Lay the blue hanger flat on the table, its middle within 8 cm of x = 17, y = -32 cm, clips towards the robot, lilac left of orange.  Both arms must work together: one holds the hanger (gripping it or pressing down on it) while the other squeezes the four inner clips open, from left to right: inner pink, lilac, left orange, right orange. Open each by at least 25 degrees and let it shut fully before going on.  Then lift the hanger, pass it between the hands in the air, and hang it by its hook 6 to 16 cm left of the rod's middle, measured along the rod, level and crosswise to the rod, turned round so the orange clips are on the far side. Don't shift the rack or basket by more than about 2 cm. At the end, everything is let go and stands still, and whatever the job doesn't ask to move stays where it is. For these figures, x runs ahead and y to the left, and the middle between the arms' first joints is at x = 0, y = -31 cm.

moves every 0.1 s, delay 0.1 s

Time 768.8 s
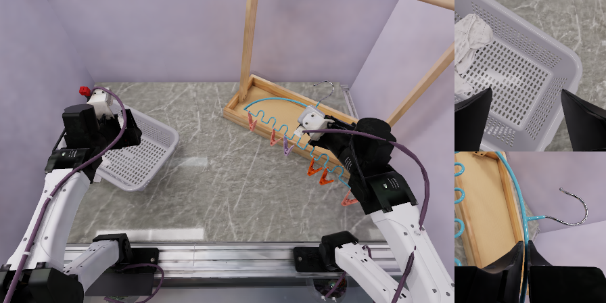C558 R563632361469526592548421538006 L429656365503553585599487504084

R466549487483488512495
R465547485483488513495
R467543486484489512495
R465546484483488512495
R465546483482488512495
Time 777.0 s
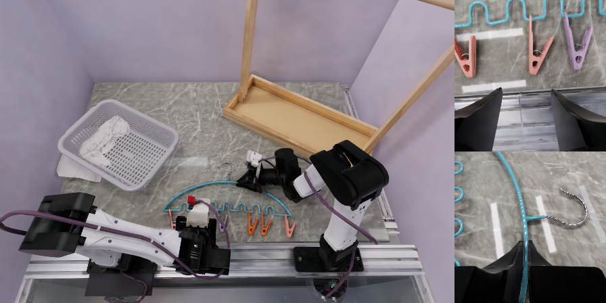C558 R512707347407535515518504598006 L483701301500575567600505494059

R502506495496500498495 L507515509
R502506495496500498495 L507514516
R502506495496500498495 L510510524
R502506495496500498495 L513507527
R502506495496500498495 L513504519500502498500
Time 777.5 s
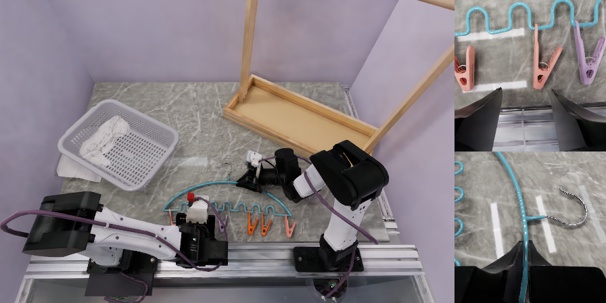C558 R512707347407535515518504598006 L483705306500575566600504496059

R502506495496500498495 L514503517500503498500
R502506495496500498495 L513503515499503499500
R502506495496500498495 L511503514
R502506495496500498495 L510503513
R502506495496500498495 L511502510499503498500
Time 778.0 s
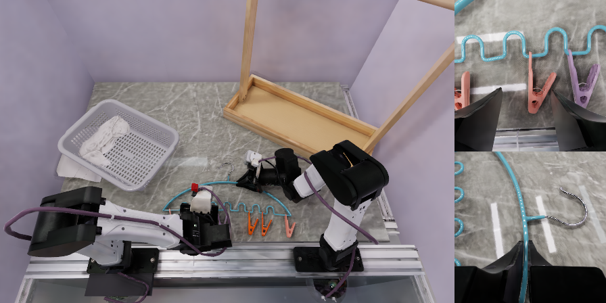C558 R512707347407535515518504598006 L484705312499574567600504496059

R502506495496500498495 L512501510499502497500
R502506495496500498495 L511501508498502497500
R502506495496500498495 L509502508498502498500
R502506495496500498495 L508502508498501498500
R502506495496500498495 L508502509498501498500
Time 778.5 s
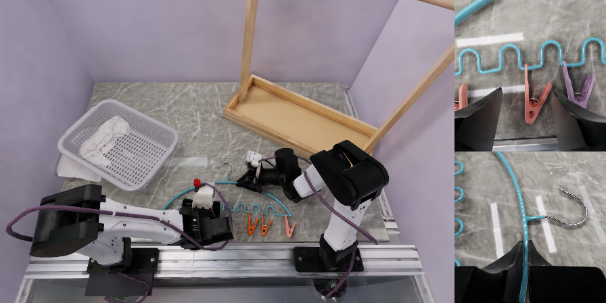C558 R512707347407535515518504598006 L486705316501574567600504494059

R502506495496500498495 L507502506
R502506495496500498495 L506502504
R502506495496500498495 L505502503
R502506495496500498495 L505503502
R502506495496500498495 L505503502
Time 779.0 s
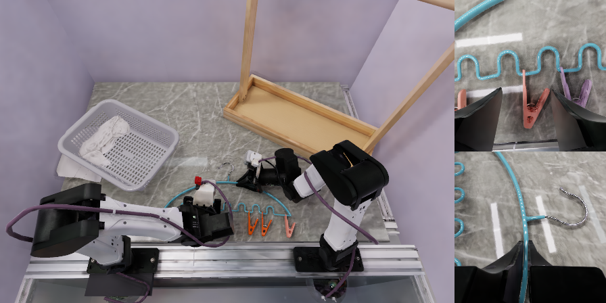C558 R512707347407535515518504598006 L486705317502574567600503494059

R502506495496500498495 L505502501
R502506495496500498495 L505501499
R502506495496500498495 L505500498
R502506495496500498495 L504500498
R502506495496500498495 L504499499
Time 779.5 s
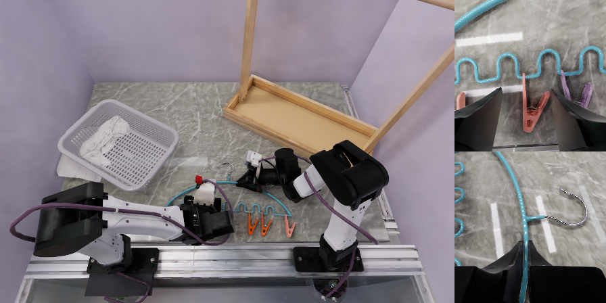C558 R512707347407535515518504598006 L487706318501575567600504494059

R502506495496500498495 L504499499
R502506495496500498495 L503499500
R502506495496500498495 L502498500
R502506495496500498495 L502498500
R502506495496500498495 L502498500
R502506495496500498495 L502498500
R502506495496500498495 L502498500
R502506495496500498495 L502499500
R502506495496500498495
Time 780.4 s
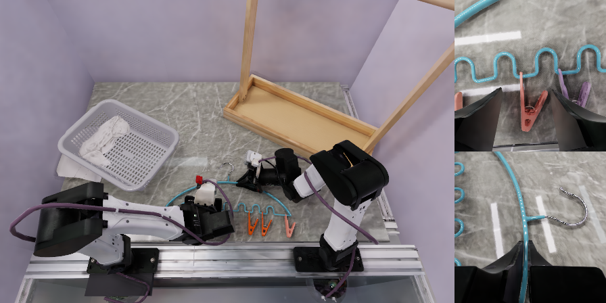C558 R512707347407535515518504598006 L487706318502575566600503493059

R502506495496500498495
R502506495496500498495
R502506495496500498495
R502506495496500498495 L499500500500500500460
R502506495496500498495 L498501501500500500460
R502506495496500498495 L499501501500500500461
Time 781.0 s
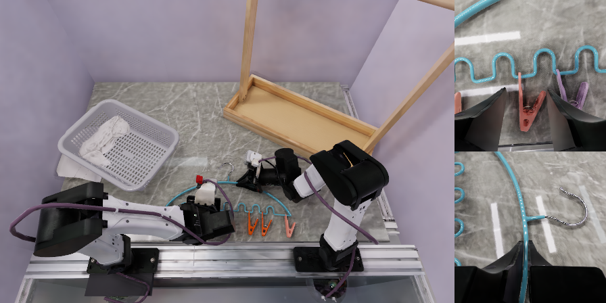C558 R512707347407535515517504598006 L488706318503575566600502494036

R502506496497501498495 L495502499500500502486
R502506496497501498495 L497502500500500501490
R501506497497501498495 L499501500
R501506497497501498495
R501506497497501498495
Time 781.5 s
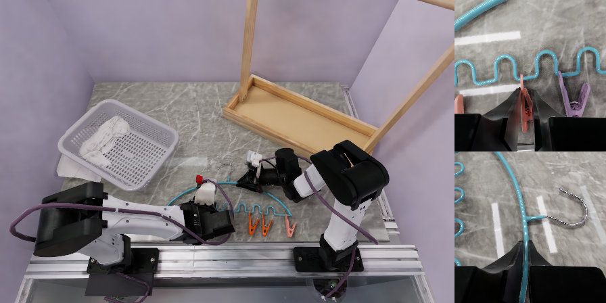C558 R512707346407534514517504599006 L488706318502575566600502494013

R501506497497501498495 L499501500500500500506
R501506497497501498495
R501506497497501498495
R501506497497501498495
R501506497497501498495
R501506497497501498495
R501506497497501498495
R501506497497501498495 L500500499500500500514
R501506497497501498495 L500500498500500500511
R501506497497501498495 L500499493500500500517
R501506497497501498495 L496499487500500503507
R501506497497501498495 L494498479500499503511
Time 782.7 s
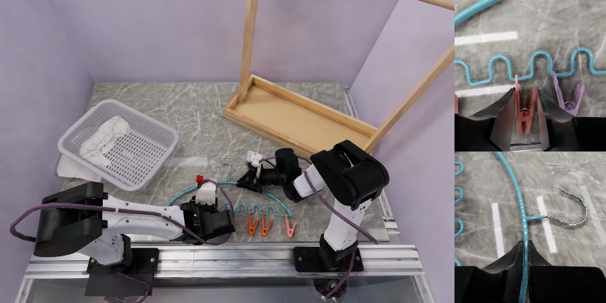C558 R512707346407534514517504599006 L490705317505575566600499493032

R501506497497501498495 L491496473500499504506
R502506498497502498495 L488490468500499505506
R502506499497502498495 L488481469500497504500
R502506499498502498495 L492473475501496502500
R502506499497502498495 L496467479502495501500
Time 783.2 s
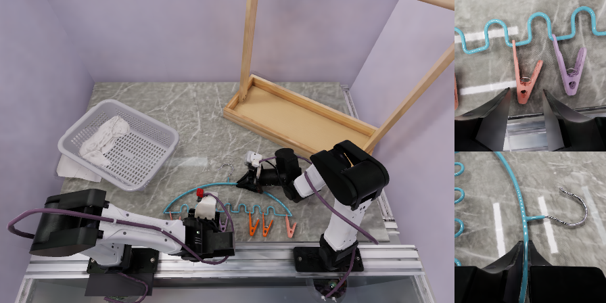C558 R512707346407534513516505599006 L489705306505576564600502490039

R502506499497502498495 L508473489503488501505
R502506499498502498495 L518481498503482502505
R502506499497502498495 L514489504503483503500
R502506499497502498495 L511497506503483505500
R502506499497502498495 L506496506503483505500
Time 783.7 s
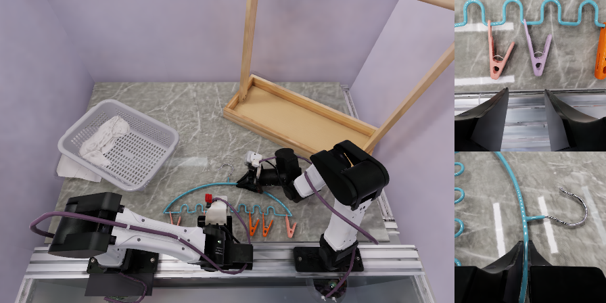C558 R512707346407534513516505599006 L498700301500577564600498502044

R502506499498502498495 L511493506503483504500
R502506499498502498495 L507494506503486504500
R502506499497502498495 L497499506503491505500
R502506499497502498495 L490502505502494505500
R502506499498502498495 L490504505502496505500
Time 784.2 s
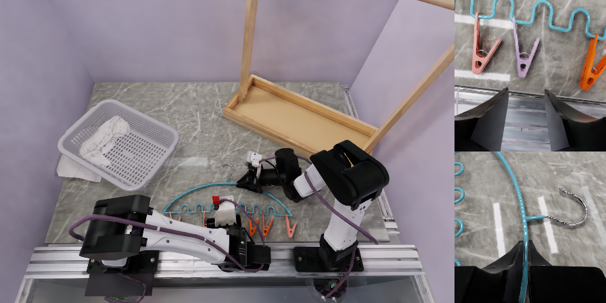C558 R512707346407534513516505599006 L504701301492576564599498516044

R502506499497502498495 L491505505502497505500
R502506499497502498495 L491507505502498505500
R502506499497502498495 L491508505502498505500
R502506499497502498495 L490509505502498505500
R502506499498502498495 L489508505502498505500
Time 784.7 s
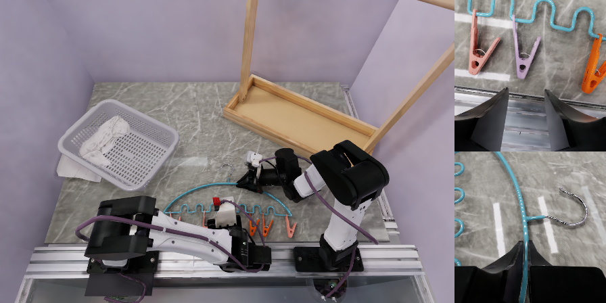C558 R512707346407534513516505599006 L504703301491576564599498517044

R502506499497502498495 L489506505502498505500
R502506499497502498495 L489503505502498505500
R502506499497502498495 L489501505502498505500
R502506499497502498495 L489500505502498505500
R502506499498502498495 L488500505502498505500
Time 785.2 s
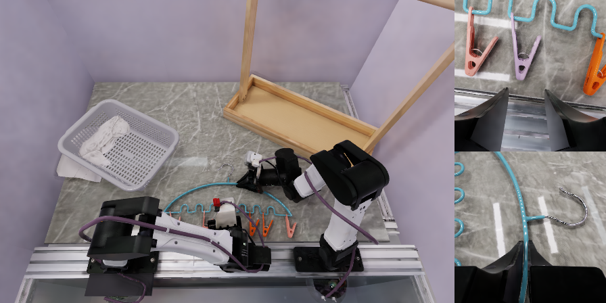C558 R512707346407534513516505599006 L504705302491576564599498517044

R502506499497502498495 L488500505502498505500
R502506499497502498495 L490499504502499505500
R502506499497502498495 L492499503502500504500
R502506499497502498495 L495499502501500503500
R502506499497502498495 L498498501
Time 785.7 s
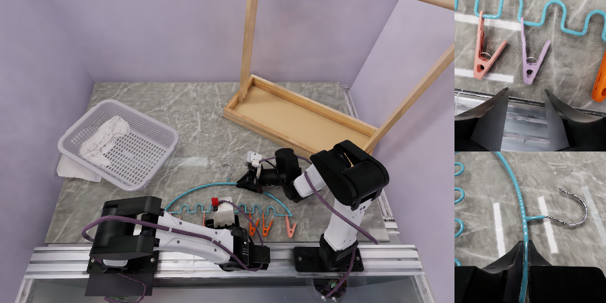C558 R512707346407534513516505599006 L502705302486575564598502519044

R502506499497502498495
R502506499497502498495
R502506499497502498495 L502499500
R502506499497502498495 L503499500
R502506499498502498495 L503500500
R502506499498502498495 L503500500
R502506499497502498495 L503500500
R502506499497502498495 L503500500
R502506499497502498495 L503499500
R502506499497502498495 L503501505
R502506499498502498495 L502503509500498499500
R502506499498502498495 L504503518
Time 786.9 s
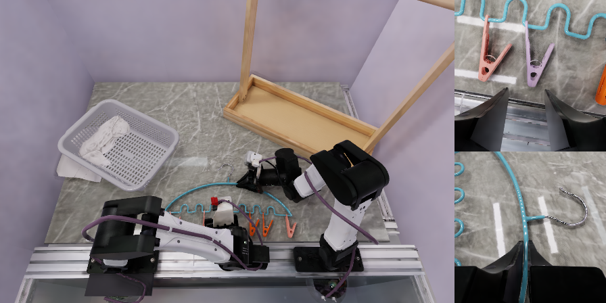C558 R512707346407534513516505599006 L501705303485575565598503520044

R502506499497502498495 L505504524
R502506499497502498495 L506503518
R502506499497502498495 L507501517
R502506499497502498495 L508501514500504499500
R502506499497502498495 L508501514500504499500
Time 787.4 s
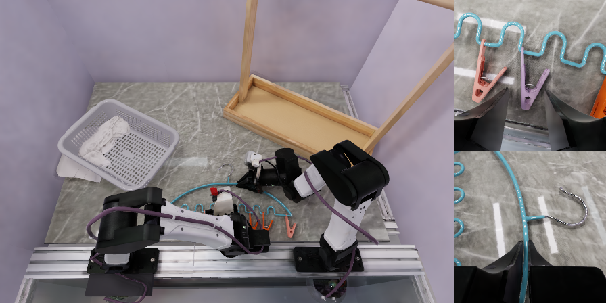C558 R512707346407534513516505599006 L501706311483575564597502523044

R502506499497502498495 L506500515
R502506499497502498495 L505500512501503500500
R502506499498502498495 L504500510501503500500
R502506499498502498495 L504500508
R502506499497502498495 L503500508
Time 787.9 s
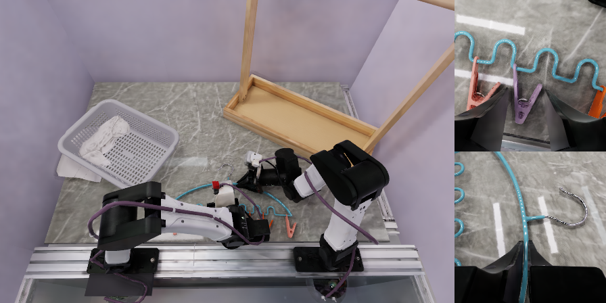C558 R512707346407534513516505599006 L502706316483575564597502523044

R502506499497502498495 L502500509
R502506499497502498495 L502500509
R502506499497502498495 L502500507
R502506499498502498495 L501500503
R502506499497502498495
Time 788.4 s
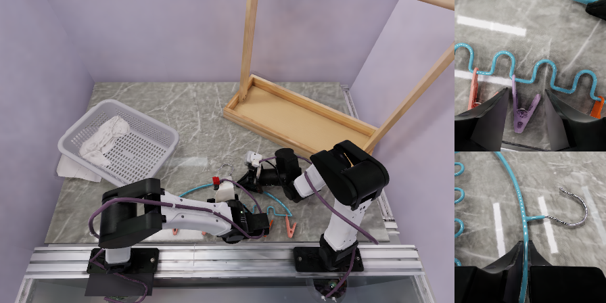C558 R512707346407534513516505599006 L502706318483575564597503523044

R502506499497502498495
R502506499497502498495
R502506499497502498495
R502506499497502498495
R502506499497502498495
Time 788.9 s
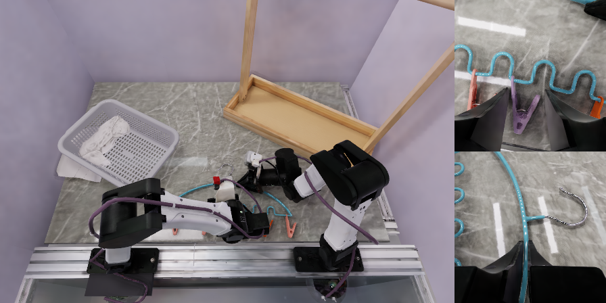C558 R512707346407534513516505599006 L502706319483575564598503522044

R502506499498502498495
R502506499498502498495 L501498500
R502506499497502498495 L501498500
R502506499497502498495 L501498500
R502506499497502498495 L501498500
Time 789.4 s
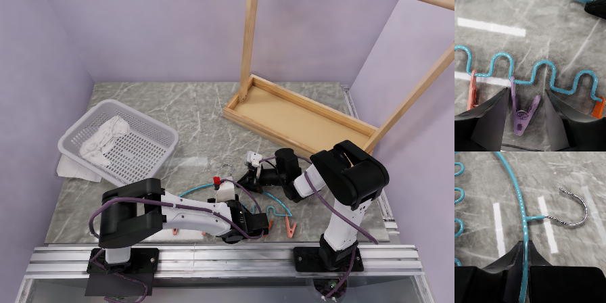C558 R512707346407534513516505599006 L502707319484574565598503521044

R502506499497502498495 L498498499
R502506499497502498495 L495497498
R502506499498502498495 L492497497
R502506499497502498495 L494496498
R502506499497502498495 L497496499500500499465
R502506499498502498495 L497498499499500500465
R502506499498502498495 L495499498499500501474
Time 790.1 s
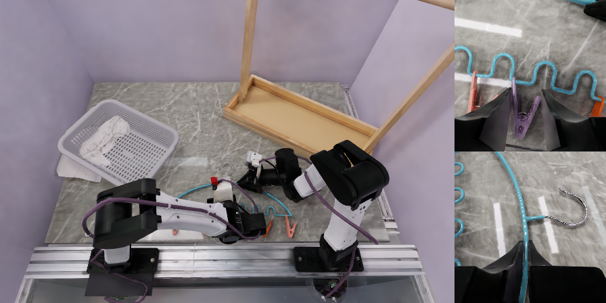C558 R512707346407534513516505599006 L500706319485574565598502521024

R502506499498502497495 L500498499
R502506500498503497495 L501498498
R502506500498503497495 L501498498
R502506500498502497495 L501498498
R501506499498502498495 L501498499
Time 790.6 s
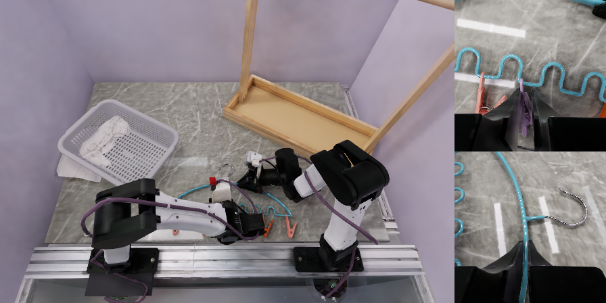C558 R512707345407534513516506599006 L499706319484574565598503521012

R501506499498502498495 L501498499
R501506499498502498495 L501499499
R501506500498502498495 L502499499
R501506500499502498495
R501506500499502497495
R501506500499503497495
R502506500499503497495
R502506500499502498495
R502506501499503498495
R502506500498502498495
R501506500499502498495
R501506500499502498495 L502499499500500500512
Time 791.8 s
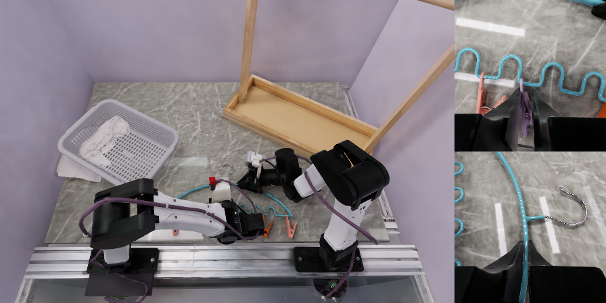C558 R512707345407534512515506599006 L499706318485575565598502521012

R501506500499503497495 L503498498500500500512
R501506500499503497495 L504498493500500500518
R501506500499502497495 L502499488500499502509
R502506501499503498495 L502499480500499502511
R503506502499503498495 L501499473500499503505
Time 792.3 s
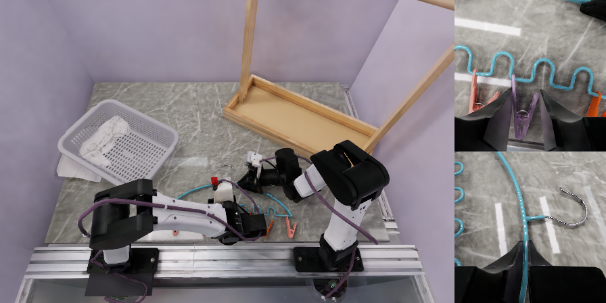C558 R512707345407534512515506599006 L502704317488575565598499519033

R502506502499503497495 L500495467500498503506
R502506502499503497495 L499491467500497503500
R501506502499503497495 L498487472500495504505
R502506502499503497495 L497486477500495504500
R501506502499503497495 L509494484500500504512
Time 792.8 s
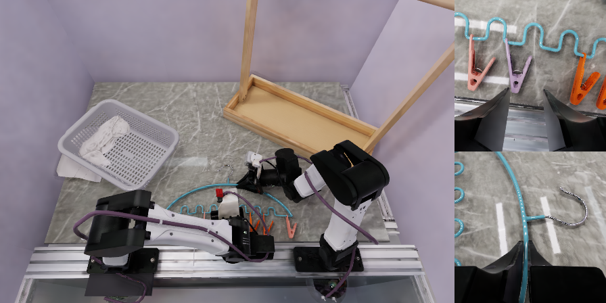C558 R512707345407534512515506599006 L507698306491575566599497516041

R502506502499503497495 L521504488500505503510
R501506502499503497495 L524512492500507503508
R502506502499503497495 L528517493501510503500
R502506502499503497495 L529517493501511502500
R502506502499503497495 L531515494501511500500
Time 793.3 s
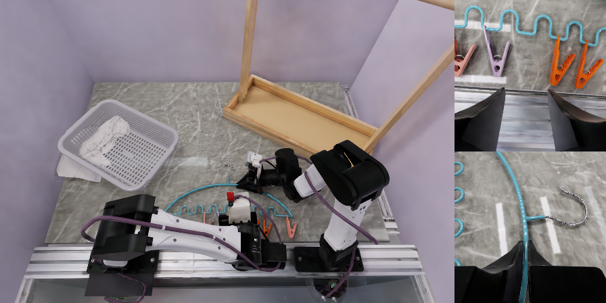C558 R512707345407534512515506599006 L514695302497575566599496509052

R501506502499503497495 L530514495501510500500
R501506502499503497495 L521514497501506501500
R501506502499503497495 L514519498502504502500
R502506502499503497495 L507524498502502502500
R502506502499503497495 L504526499501501503500
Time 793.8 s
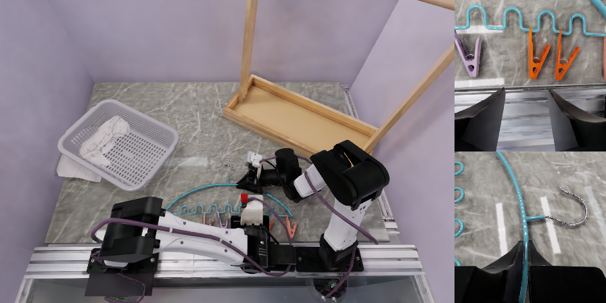C558 R512707345407534512515506599006 L522695300505575565600493500052

R502506502499503497495 L502527500501500503500
R501506502499503497495 L499529501502499504500
R501506502499503497495 L497531501502499505500
R502506502499503497495 L495532502502499505500
R502506502499503497495 L493530502502499505500
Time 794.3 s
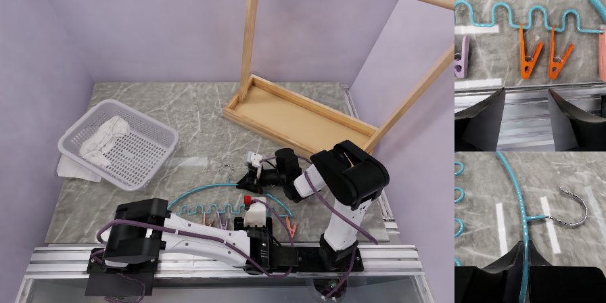C558 R512707345407534512515506599006 L525698300507575565600491499052

R502506502499503497495 L492527502502499505500
R501506502499503497495 L493523502502499505500
R501506502499503497495 L493522502502499505500
R502506502499503497495 L493522502502499505500
R502506502499503497495 L493519502502499505500
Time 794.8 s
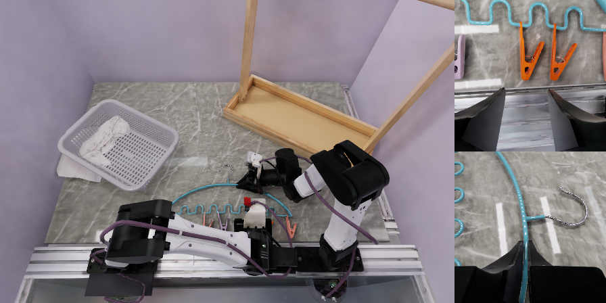C558 R512707345407534512515506599006 L525701300507575565600492499052

R502506502499503497495 L495511502501499503500
R501506501499503497495 L499502501
R502506502499503497495 L501497501
R502506502499503497495 L501497501
R502506502499503497495 L501497501
R502506502499503497495 L501497501
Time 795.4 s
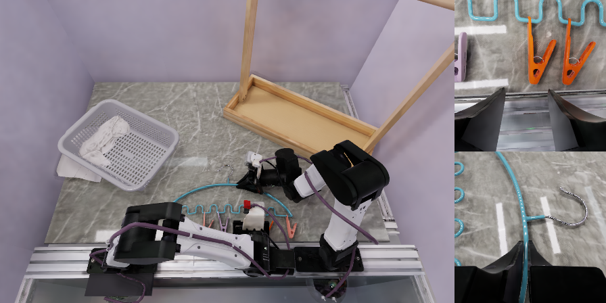C558 R512707345407534512515506599006 L523705300503575566600497499052

R501506502499503497495 L500497500
R501506502499503497495 L500498500
R501506502499503497495 L500498500
R502506502499503497495 L500498500
R502506502499503497495 L500498500
R502506502499503497495 L502501504
R502506502499503497495 L504503509
R501506502499503497495 L506504518
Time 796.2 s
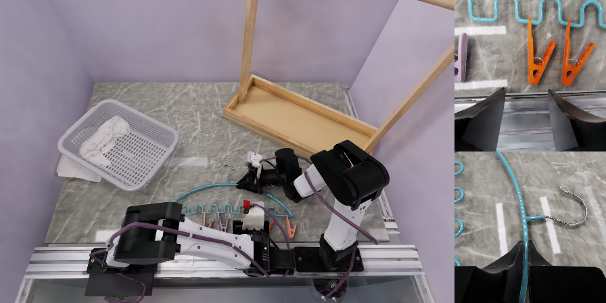C558 R512707345407534512515506599006 L523705300503575566600496499052

R501506502499503497495 L508505524
R501506501499503497495 L509505530
R502506502499503497495 L510505528
R502506502499503497495 L510505521
R502506502499503497495 L510505516
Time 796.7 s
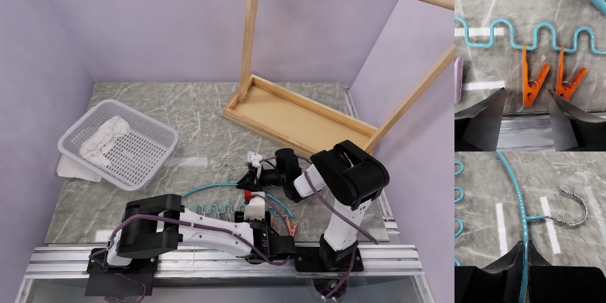C558 R512707345407534512515506599006 L525705308503575566600495501052

R501506502499503497495 L510503514
R501506502499503497495 L511502514
R502506502499503497495 L510501514
R502506502499503497495 L510501513
R502506502499503497495 L510502513
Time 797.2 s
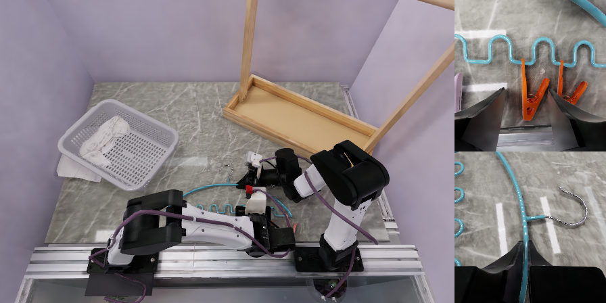C558 R512707345407534512515506599006 L525706312503575567600497500052

R501506502499503497495 L510502513
R501506502499503497495 L509502510
R502506502499503497495 L509502508
R502506502499503497495 L508503506
R502506502499503497495 L507503505
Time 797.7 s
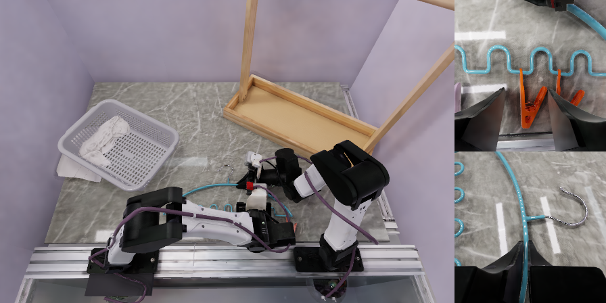C558 R512707345407534512515506599006 L526706314503574567600496499052

R501506502499503497495 L507503505
R501506502499503497495 L507503504
R502506502499503497495 L507502503
R502506502499503497495 L505502501
R502506502499503497495 L504501498
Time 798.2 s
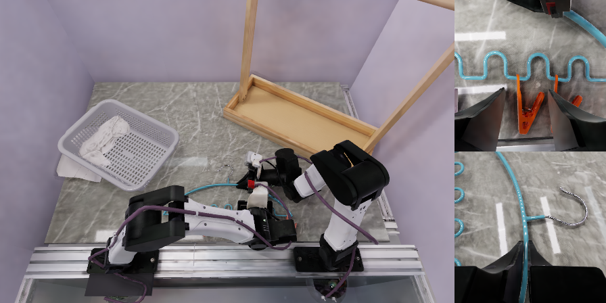C558 R512707345407534512514506599006 L527707316503574567600497499052

R501506502499503497495 L504500498
R501506502499503497495 L503500497
R501506502499503497495 L503500497
R502506502499503497495 L503500497
R502506502499503497495 L503500498
R502506502499503497495 L503500498
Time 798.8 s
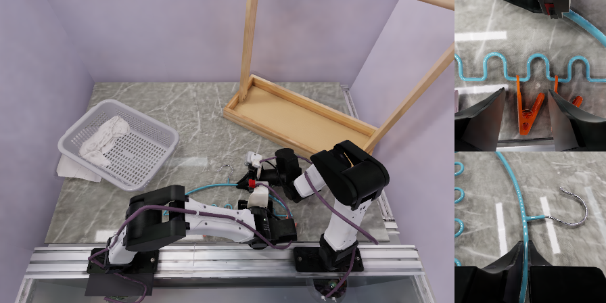C558 R512707345407534511514506599006 L527707316503575567600497499052

R501506502499503497495 L503500498
R501506502498503497495 L502500498
R501506502498504497495 L502500498
R502506502498504497495 L502500499
R502506502498504497495 L502500499
R502506502498504497495
R502506502498504497495
R502506502498504497495
R502506502498504497495
R502506502498504497495
R502506502498504497495
R502506502498504497495
R502506502498504497495 L499500500500498499460
R501506502498504497495 L497500500500498499460
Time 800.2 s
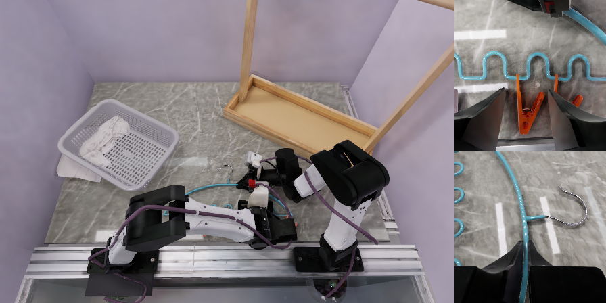C558 R512707345407534511514506599006 L527707315503575566600496499047

R502506502498504497495 L494500501501498501467
R502506503498504497494 L498499501502499499490
R503506503498504497495 L499499501502500499493
R502505503498504497495 L500499501502501499494
R502506503498504497495 L500499501502501499494
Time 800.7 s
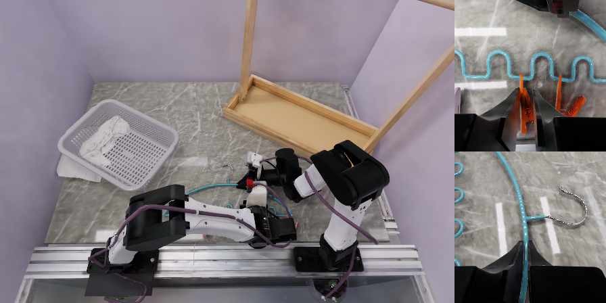C558 R512707345407534511514506599006 L526707316501576565600497502015

R502506503498504497495 L500499501502501499494
R502506503498504497495
R502506503498504497495
R502505503499504497495
R502506503498504497495
R503506503498504497495
R502505504498504497495
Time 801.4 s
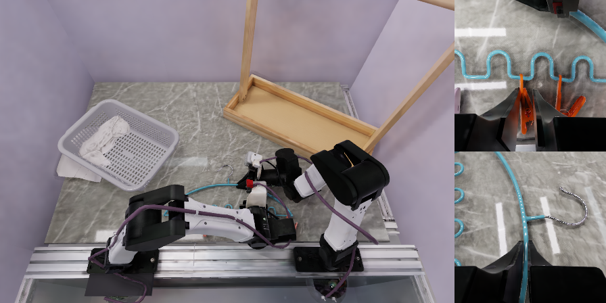C558 R512707345407534511514506599006 L526707316502576565600496502015

R502505503498504497495
R502506503498504497495 L500499499501500500514
R502506503498504497495 L501498498501501500509
R502506503498504497495 L502497492501500500515
R502505503498504497495 L498498487501500503505
R502505503498504497495 L498496478501500503509
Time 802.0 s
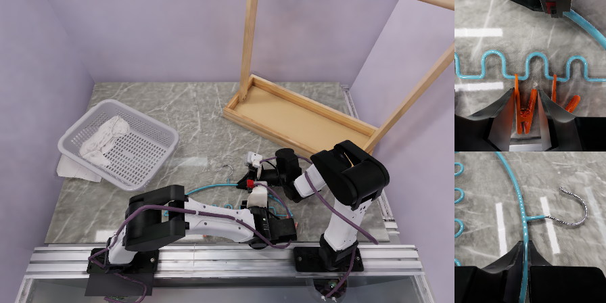C558 R512707345407534511514506599006 L528707315504575566600493501030

R502506504498504497495 L496495471500500504505
R502506504499504497495 L494489464499500504506
R502506504499504497495 L492485461498500505500
R502505504499504497495 L493479467499499505500
R502506504499505497495 L493475473499498505500
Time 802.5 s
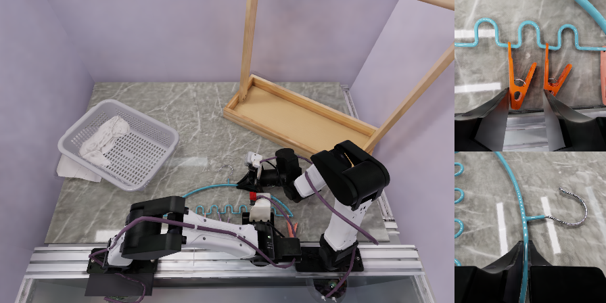C558 R512707344407534511514506599006 L530703304507574567600492499040

R502506505499505497494 L504481482501499503500
R502505505499505497495 L512490487503500501500
R502505505499505497495 L511500493505500503500
R502506505499505497495 L502508501506500507500
R502506505499505497495 L494512506506499509500
